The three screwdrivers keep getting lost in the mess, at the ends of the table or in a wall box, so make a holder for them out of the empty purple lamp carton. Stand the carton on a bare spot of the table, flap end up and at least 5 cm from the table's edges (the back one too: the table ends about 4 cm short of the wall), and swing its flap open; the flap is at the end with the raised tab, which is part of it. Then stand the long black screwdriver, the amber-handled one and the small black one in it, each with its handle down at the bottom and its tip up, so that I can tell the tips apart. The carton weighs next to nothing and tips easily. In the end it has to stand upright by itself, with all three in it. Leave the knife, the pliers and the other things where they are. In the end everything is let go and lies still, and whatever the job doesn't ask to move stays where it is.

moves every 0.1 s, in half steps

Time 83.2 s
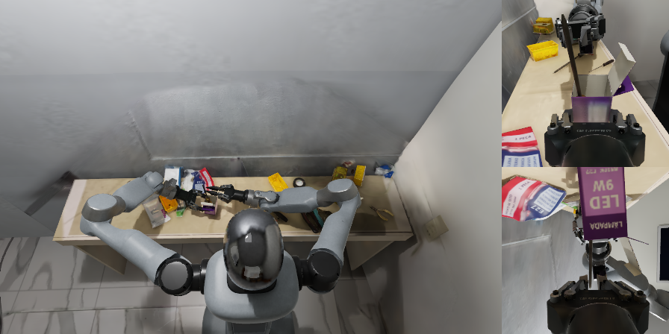C557 R449787403402491516484490402016e596743371 L454820398584554489486501401058e371720341

R559500490
R576508496495502487500
R583514499490504478500
R579518508485506465500
R570532510479506452500e544398473
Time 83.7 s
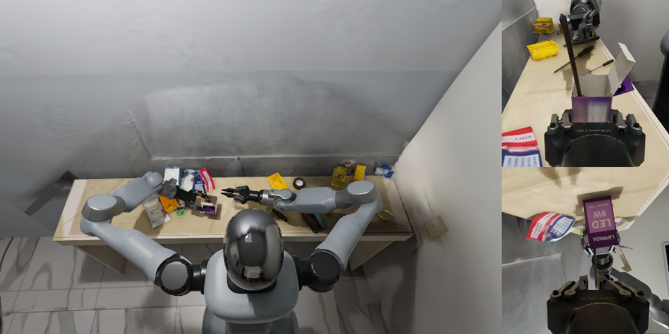C557 R468794404403514520478484404016e610732364 L454820398584554489486501401058e371720341

R564526513477506447507e526386481
R564530514479508443507
R567532516478510440510
R568532514478512440507
R567528512480510441507
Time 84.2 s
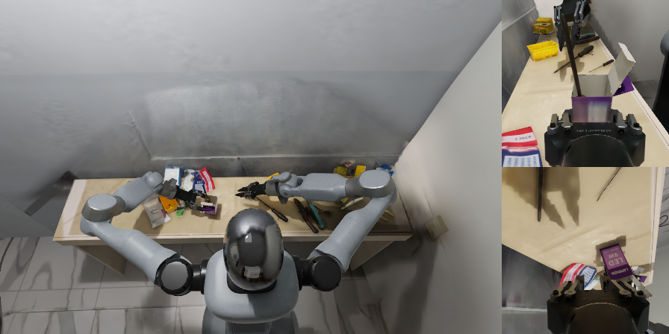C557 R486805407427566518459479411027e610708361 L454820398584554489486501401058e371720341

R566528509479510443505
R566526513481512444500
R568526514483512445500
R570524510483512445500
R571524511481512444500e374420528
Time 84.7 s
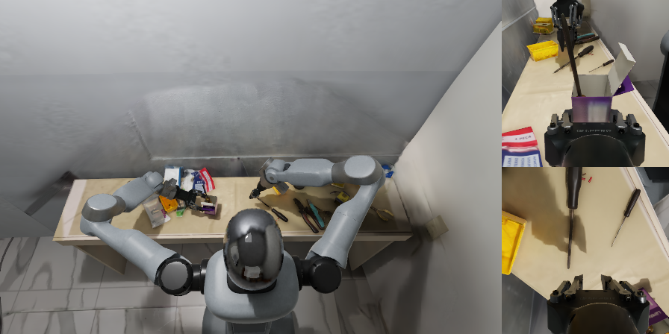C557 R504814407471595507440488421031e593692367 L454820398584554489486501401058e371720341

R562520512485510450500e363424524
R560516517489510454500
R544512510492508468500
R525508508495504481500e411466499
R514500508498502488500e445476496
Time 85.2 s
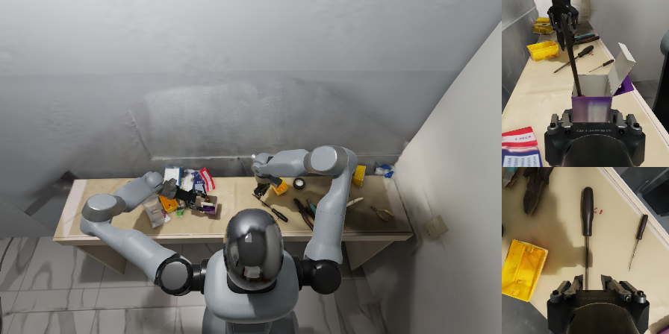C557 R515818408500600498433499425031e567680370 L454820398584554489486501401058e371720341

R505498509
R500498504
hold
hold
R502514501
R504534502
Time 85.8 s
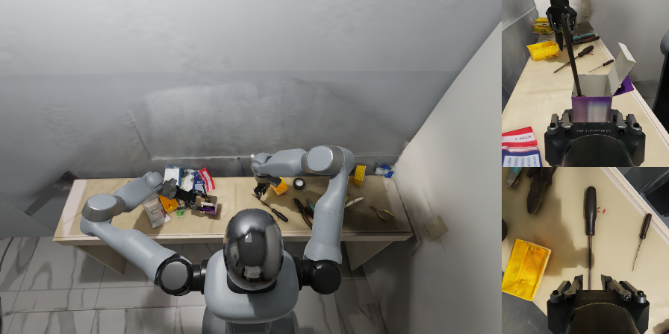C557 R515820409502600499433500426031e565680371 L454820398584554489486501401058e371720341

R504556500500502500492
R504568502500502500492
R503552499497500501493
R503528499
R497508501500500500476
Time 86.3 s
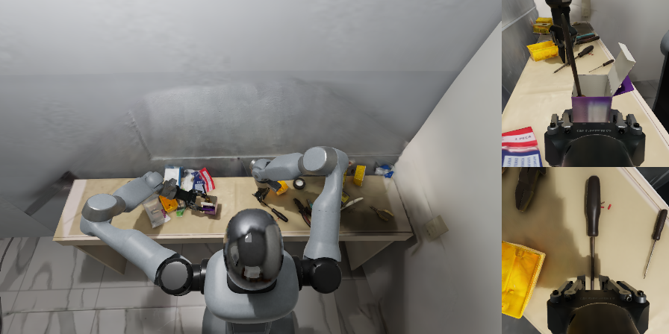C557 R516831409502600498433500426019e563687375 L454820398584554489486501401058e371720341

R497502501500500500477
R498502499500500500486
R500500500500500500495
R500500500500500500495
R500500500500500500495
R500486500
R500472500
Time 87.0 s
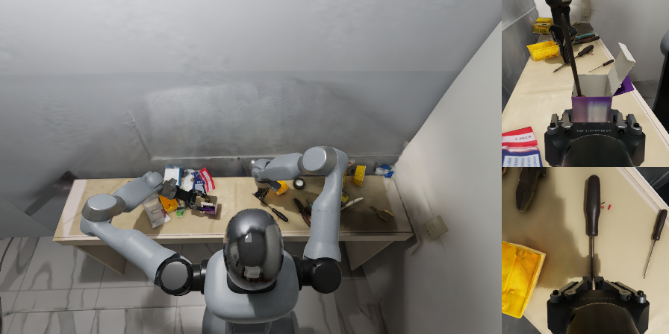C557 R516829409502600498433500426006e563686374 L454820398584554489486501401058e371720341

R497440501
R496418500
R497428503
R497450501
R501478498
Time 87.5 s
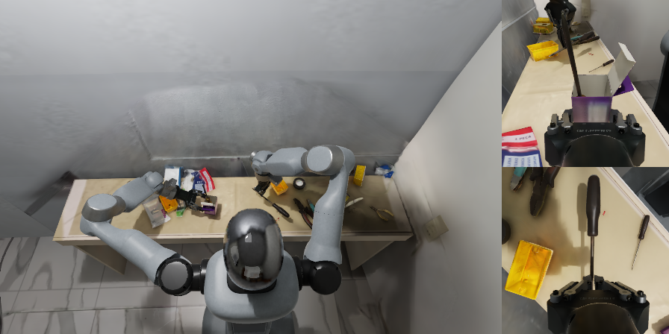C557 R516815409502600499433500426006e564677369 L454820398584554489486501401058e371720341

R502492501
R501498498
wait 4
R490490498504498506495
R477480497506496511495
R453456497514492523495
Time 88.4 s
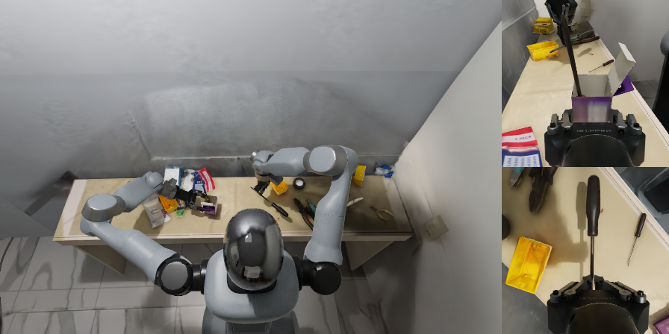C557 R512812409496600502434499424006e567674366 L454820398584554489486501401058e371720341

R433440495520490535495
R418422488524486545495
R411416483528484551495
R413414480529486554495
R417420475529486554495
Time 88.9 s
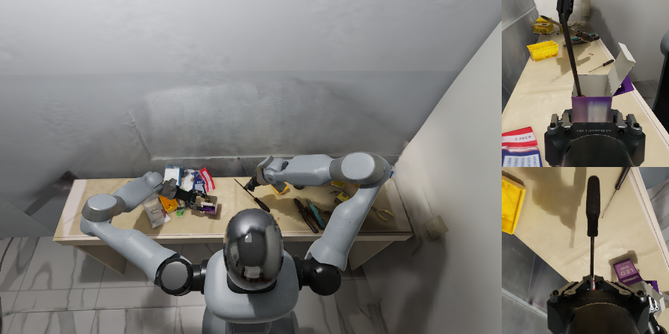C557 R491791408453585523446493416006e588672357 L454820398584554489486501401058e371720341

R420418474533486556495
R419418470534486558495
R424420465533488560495
R428424465531488559495
R431428464530488561495
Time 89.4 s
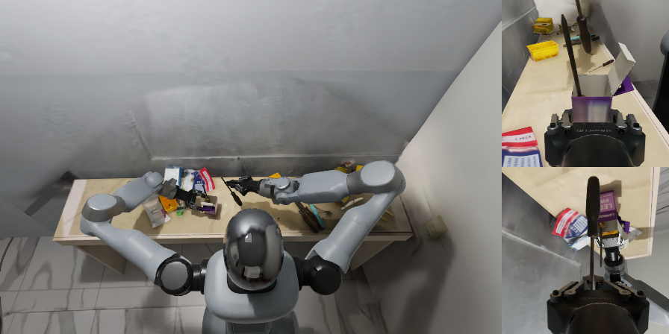C557 R470768401415538536461498408006e603686356 L454820398584554489486501401058e371720341

R430428465529490563495
R440450467525492554495e501624559
R445466472521492548495e493636556
R465482489513496536495
R476496496506496520495
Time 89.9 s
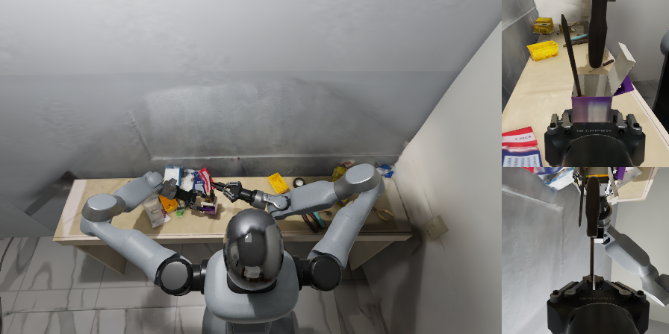C557 R457757394405493532468502405006e602710368 L454820398584554489486501401058e371720341

R488496502504500511495e504550506
R497498503e512534497
R502498505
R500496504
R501496503
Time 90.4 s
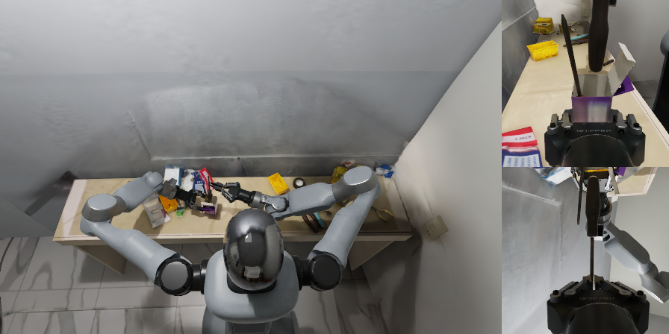C557 R456757394406490532468502405006e603716369 L454820398584554489486501401058e371720341

R501496503
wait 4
R500506500498500499507
R501512498
R500532496496498498500e518554493
R500550496e521576492
R504568502
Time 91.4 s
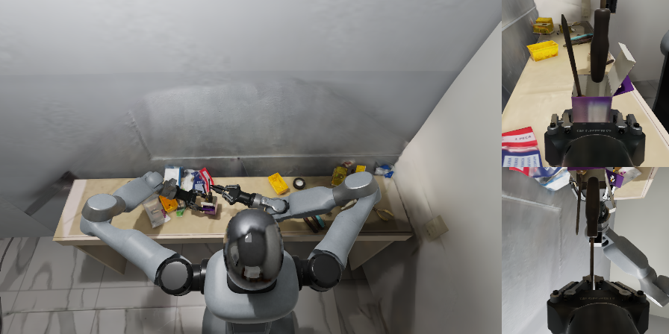C557 R456764394406490531468501405006e605725368 L454820398584554489486501401058e371720341

R501578498
R501586498e488568503
R499586497e488568502
R500572500
R498556499
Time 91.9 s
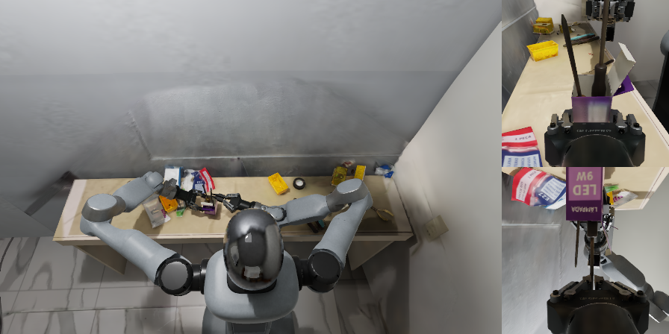C557 R456782393406490532468501405006e602738369 L454820398584554489486501401058e371720341

R500538500
R498524499
R498510499499500502514
R498504499499500502510
R500504500500500500507
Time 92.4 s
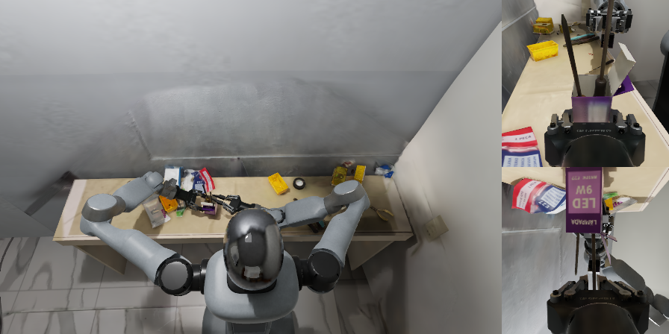C557 R456786393406490532468500405016e601742369 L454820398584554489486501401058e371720341

hold
hold
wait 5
R506502496
R513502495
R540500489499502497500
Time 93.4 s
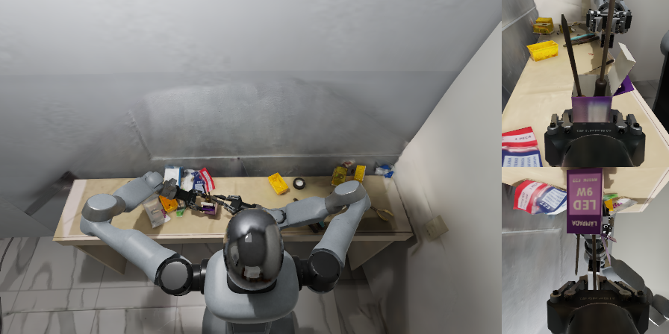C557 R458786392406490532468500405016e603740367 L454820398584554489486501401058e371720341

R560500482497502497500
R573504488490504489500
R571508496483508479500
R559512510475514467500
R546520515469516461500
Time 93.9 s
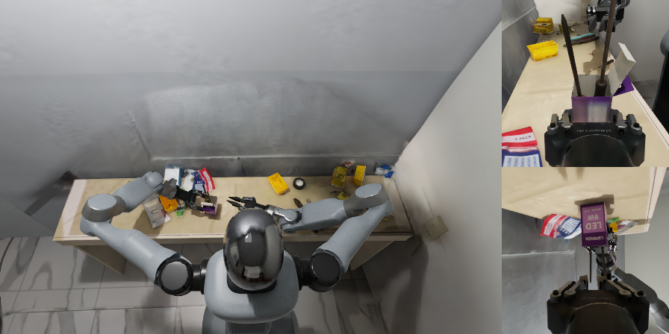C557 R475792393410515541458492410016e615728359 L454820398584554489486501401058e371720341

R535522509465514454508
R533530505462514451508
R526524500466514453510
R525526498466514453506
R526530491464514452507
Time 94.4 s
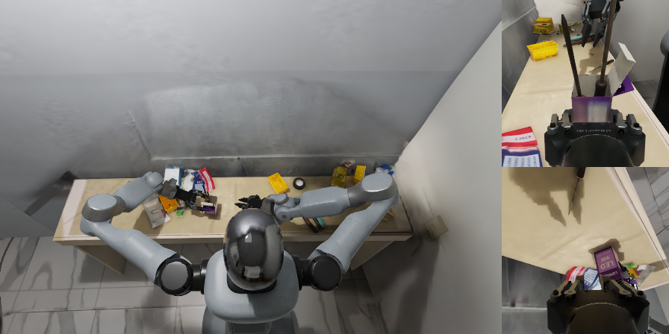C557 R485804394436567537439484423028e611710360 L454820398584554489486501401058e371720341

R528528495464512452500
R529528497466512453500
R532528503467514451500
R531530498466514453500
R532528501466514453500
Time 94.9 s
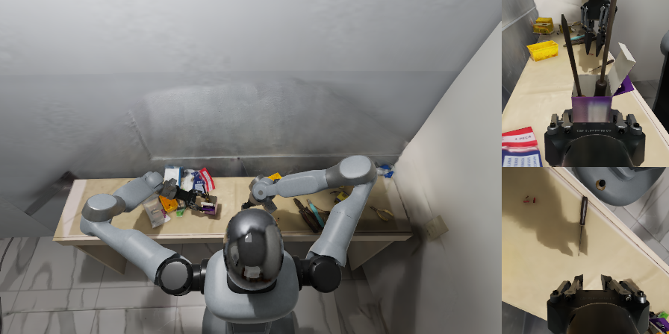C557 R495814389477597512423490437031e590697371 L454820398584554489486501401058e371720341

R532528501469514456500
R529526504472514459500
R522520505481510472500
R511510509492504483500
R506504502495502491500
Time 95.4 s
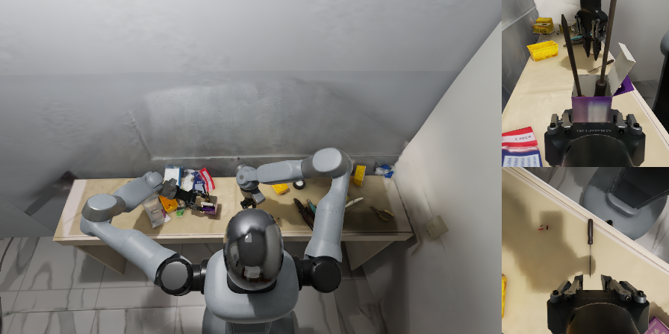C557 R501819389504600494417500444031e571693376 L454820398584554489486501401058e371720341

R499502502e500510504
Re510512502
hold
hold
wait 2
R501514498
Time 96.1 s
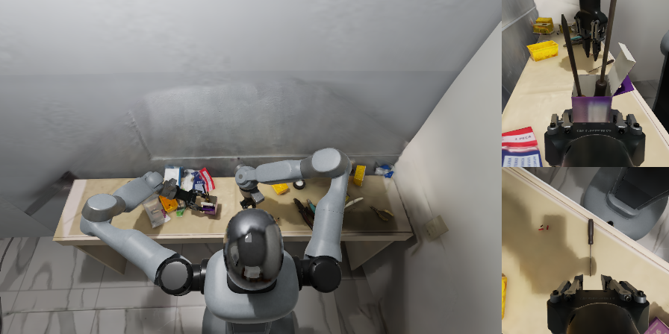C557 R501820389505600494417501444031e571696377 L454820398584554489486501401058e371720341

R503528499
R502548494499500502490
R504560495499502502490e511558516
R504544491498502499492e512552512
R501524494
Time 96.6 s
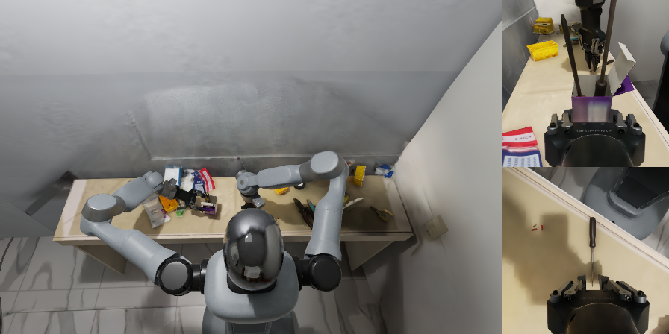C557 R502830388505600493417500444021e572704380 L454820398584554489486501401058e371720341

R496506500502500501478
R499504502502500501479
R500502500500500500488
hold
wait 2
R500488500
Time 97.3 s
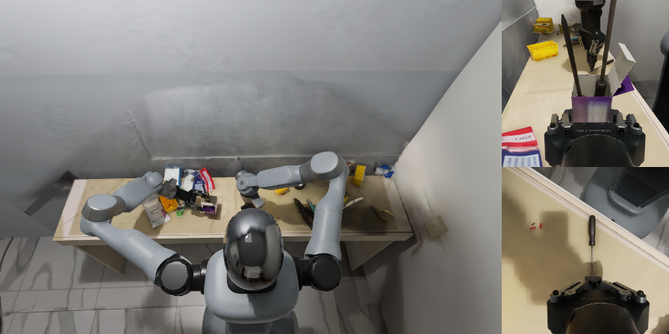C557 R502830388504600494417500445000e572705380 L454820398584554489486501401058e371720341

R500474500
R501454503
R501442503
R500448504e517478490
R500460504e517490492
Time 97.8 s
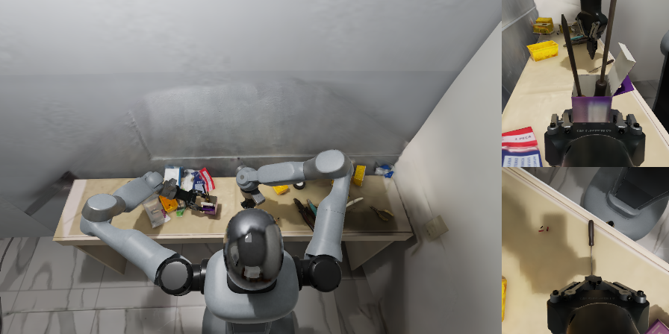C557 R502820388504600494417500445000e574699378 L454820398584554489486501401058e371720341

R498482499
R498494499
hold
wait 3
R502504501500500500514
R501508503500500500507
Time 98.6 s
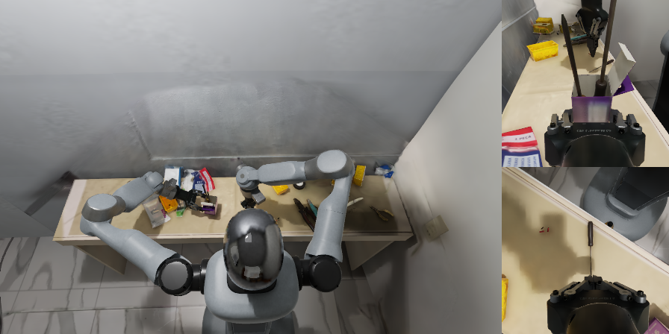C557 R502818388504600494417500444004e575700378 L454820398584554489486501401058e371720341

R499524502500498500513
R497536501500498500508
R500544496498500499513
R499544497497500501509e500544511
R499540497497500501506e502542510
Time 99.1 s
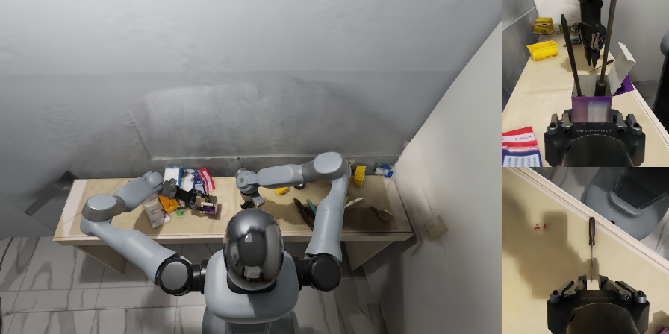C557 R502827388504600494418500443020e574706380 L454820398584554489486501401058e371720341

R500536496
R501522498
R501514498
R500506500500500500478
R500504500500500500478
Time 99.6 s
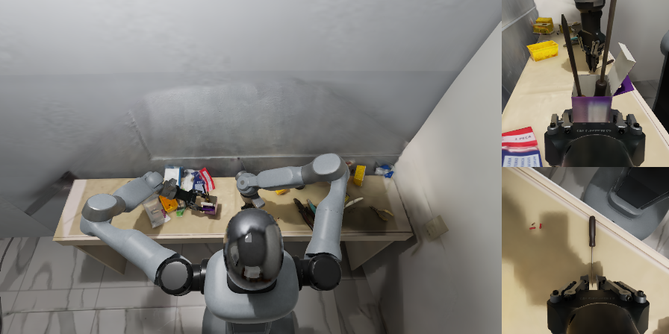C557 R502831388504600493417500444008e575710380 L454820398584554489486501401058e371720341

R497502501500500500487
R500502500
R500502500
hold
R500490500
R500476500
R499454502
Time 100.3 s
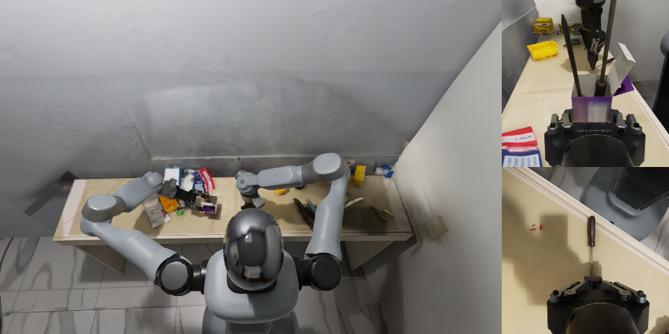C557 R502828387504600493417499444002e575708380 L454820398584554489486501401058e371720341

R499440502
R500448504
R500460504
R501480503
R499492502e507504499
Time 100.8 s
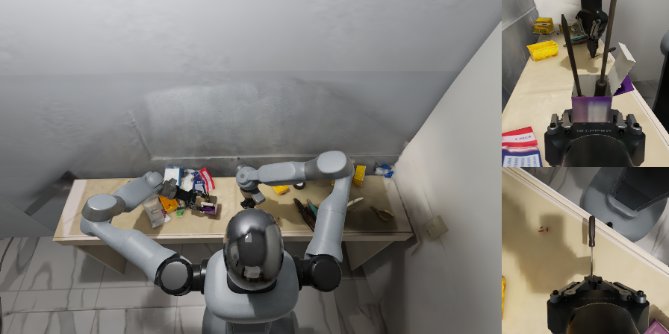C557 R502819388504600493417500444002e576701378 L454820398584554489486501401058e371720341

Re506508501
hold
hold
hold
R492488503504498506499
R484478506509496510499
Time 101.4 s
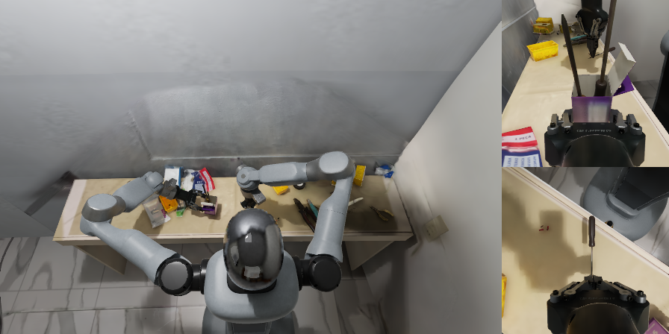C557 R501818388502600495418499443002e579702377 L454820398584554489486501401058e371720341

R465456511516490522499
R450438515522484534499
R440426518529482543499
R434424517532482547499e577500463
R431428509532480547499e570506465
